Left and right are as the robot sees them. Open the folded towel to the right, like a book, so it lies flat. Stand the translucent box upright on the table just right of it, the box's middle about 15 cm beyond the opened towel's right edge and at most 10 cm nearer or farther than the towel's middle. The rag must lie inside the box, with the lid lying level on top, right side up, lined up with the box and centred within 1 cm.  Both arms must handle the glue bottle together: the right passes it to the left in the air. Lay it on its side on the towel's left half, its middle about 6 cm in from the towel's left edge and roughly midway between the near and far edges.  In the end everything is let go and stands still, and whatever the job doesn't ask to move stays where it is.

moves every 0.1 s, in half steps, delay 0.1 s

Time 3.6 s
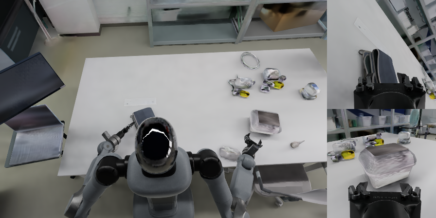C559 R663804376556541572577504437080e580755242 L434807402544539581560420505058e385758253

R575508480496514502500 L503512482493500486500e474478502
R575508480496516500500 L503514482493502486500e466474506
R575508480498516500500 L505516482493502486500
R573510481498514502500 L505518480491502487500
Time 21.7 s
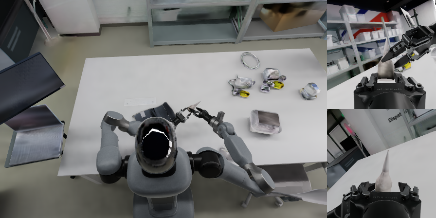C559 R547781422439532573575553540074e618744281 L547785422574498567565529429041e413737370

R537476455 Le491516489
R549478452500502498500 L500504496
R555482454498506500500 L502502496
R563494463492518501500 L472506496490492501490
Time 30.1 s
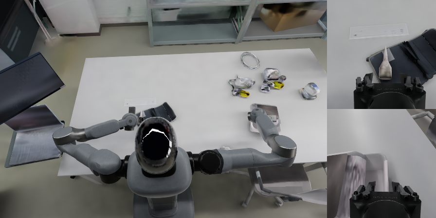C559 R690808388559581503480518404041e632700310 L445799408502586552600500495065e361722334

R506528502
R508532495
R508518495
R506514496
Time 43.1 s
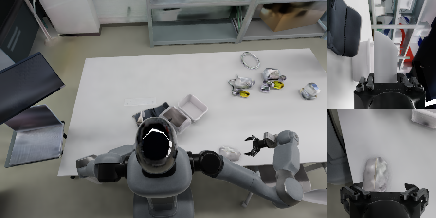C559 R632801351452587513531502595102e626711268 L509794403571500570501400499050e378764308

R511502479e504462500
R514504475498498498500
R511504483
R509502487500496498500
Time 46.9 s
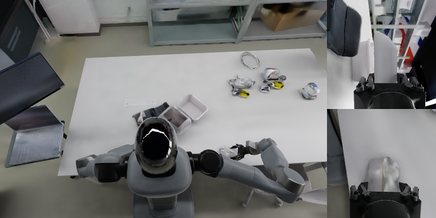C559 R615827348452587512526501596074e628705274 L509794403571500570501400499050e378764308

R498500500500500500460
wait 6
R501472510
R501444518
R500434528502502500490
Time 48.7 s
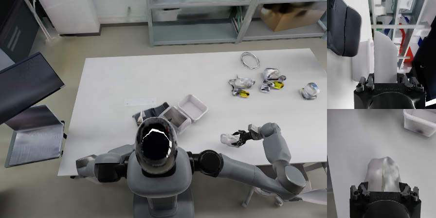C559 R615805369454587516535502594074e629706278 L509794403571500570501400499050e378764308

R485464567502506500490
R479468566500508500490
R471474566502508500490
R463478567502508500490
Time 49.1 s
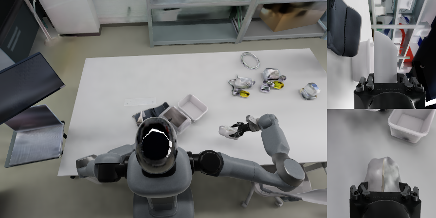C559 R612799382455587518540502592074e631705285 L509794403571500570501400499050e378764308

R455486564500510500490
R450490560500508500490
R446498552500508500490
R444502552502508500490
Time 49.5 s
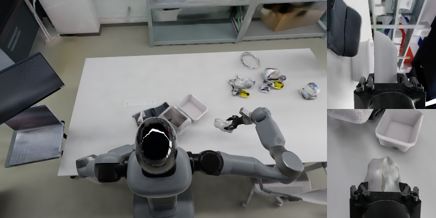C559 R603796395457587522547501588074e632703293 L509794403571500570501400499050e378764308

R441504548500508500490
R441504546500508500490
R441504546500506500490
R441508544498506500490
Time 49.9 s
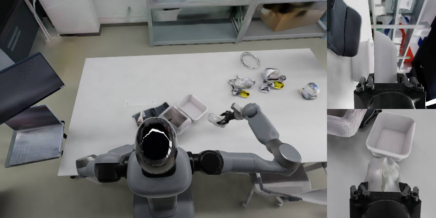C559 R593796405458587526554500584074e633702302 L509794403571500570501400499050e378764308

R441508546498508500490
R441508546500508500490
R443508544500506500490
R443508544498506500490
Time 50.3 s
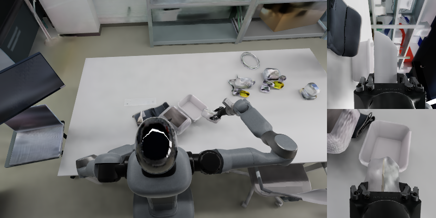C559 R582797416460587529559500580074e632699312 L509794403571500570501400499050e378764308

R443508546498508500490
R443506548500508500490
R443506548500508500490
R443506548500508500490
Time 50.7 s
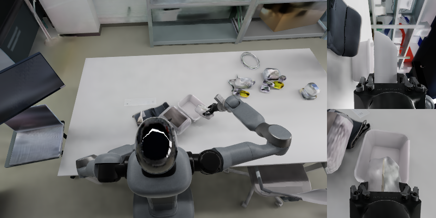C559 R570799425462587531564501576074e629698324 L509794403571500570501400499050e378764308

R444506550500508500490e475480568
R446506550500510500490e471478570
R450510550500508498490
R447514548500508498490
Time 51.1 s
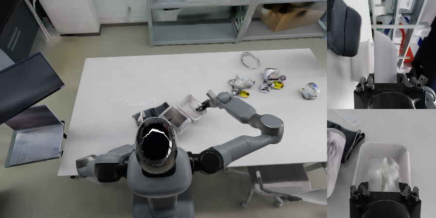C559 R559800435464587534570501572074e624695337 L509794403571500570501400499050e378764308

R457536537500506500490
R466554529500504500490
R487572513e468504551
R492574505e469502544
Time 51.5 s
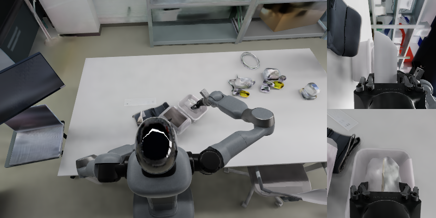C559 R551807442465587536573501569074e619697348 L509794403571500570501400499050e378764308

R506574500
R504570500
R502560498
R502550498e478508528
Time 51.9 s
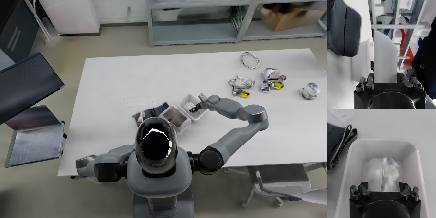C559 R551821442466587536573501569074e614699354 L509794403571500570501400499050e378764308

R500528502500500500514e484498521
R502510502500500498514
R500498506500500500513
R498498504
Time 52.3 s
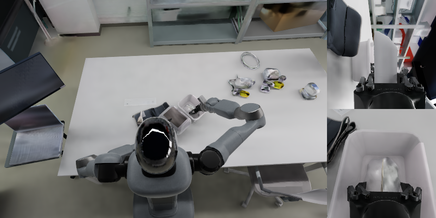C559 R552826442466587535573501568085e612700357 L509794403571500570501400499050e378764308

hold
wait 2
R498498500
R498496500
R502466498
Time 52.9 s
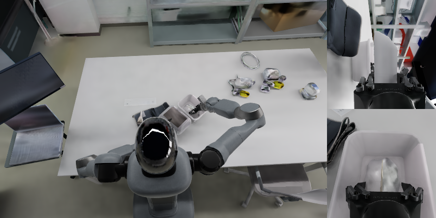C559 R552825442466587535573501569087e612699357 L509794403571500570501400499050e378764308

R504438494
R504430496
R504432494e516458473
R503430492e516456473
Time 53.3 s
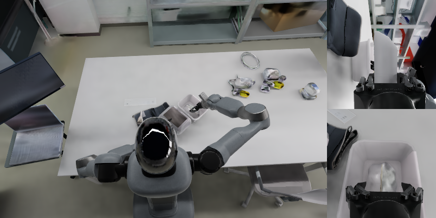C559 R552815442466587535573501568087e615694353 L509794403571500570501400499050e378764308

R506430494
R511432491
R519432489
R520440493
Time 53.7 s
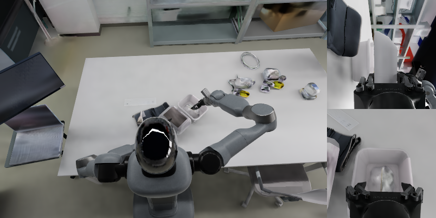C559 R555801440466587535573501569087e618687348 L509794403571500570501400499050e379765309

R523454492500484496500e497456490 L521504516
R531466490495468492500e482448507 L541510533
R548470496495466488500 L553512542
R556472500497468488500 L549518545
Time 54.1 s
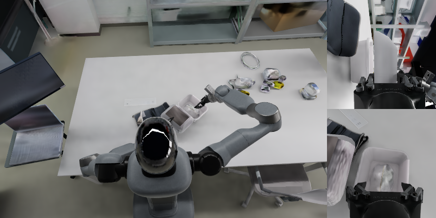C559 R559793437464589527561501579087e618680345 L514795407571499570500400499050e383767311

R552480496495470488500 L545518541
R546482499495474490500 L537516535
R536486499498480494500 L530514528
R524492500500490496500 L517510515e522512502
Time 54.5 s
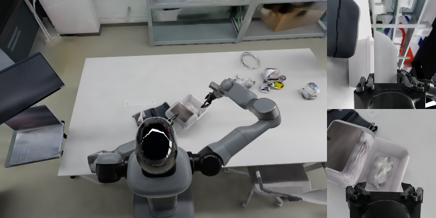C559 R568789435465592516544501590087e615676347 L523797414571499570500400499050e392772317

R518496499500492496500 L515508511e520512499
R516494497498488496500 L513510513
R518494499498488496500 L515508515
R516494501500492498500 L513506513
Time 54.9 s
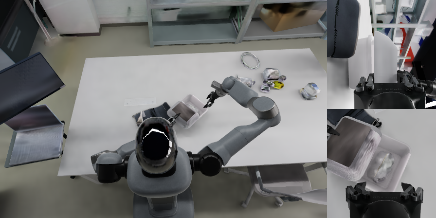C559 R572787434466593512537501593087e614675348 L526798417571500570501400499050e396774318

R514496499500492498500 L513504513
R514496499500492498500 L513504511
R512494499500492496500 L513504511
R510496499498494496500 L511506509
